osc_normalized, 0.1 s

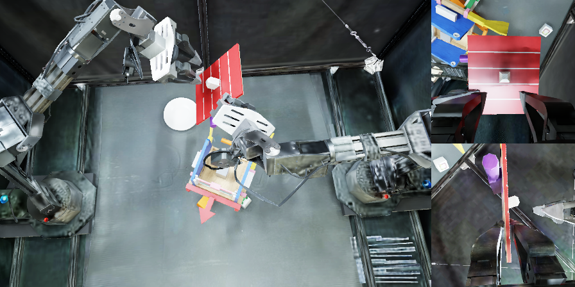R 165 -48 341, 81 30 -49, 12 75 65, 6. L 225 20 365, -10 -58 -81, 99 1 -13, 46. Camera -160 -4 981, 32 -1 -95, -7 -100 -1

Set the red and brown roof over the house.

[0.000, 0.000, 0.000, 0.000, 0.000, 0.000, 1.00, 0.001, -0.001, 0.002, 0.000, 0.000, 0.000, -0.35]
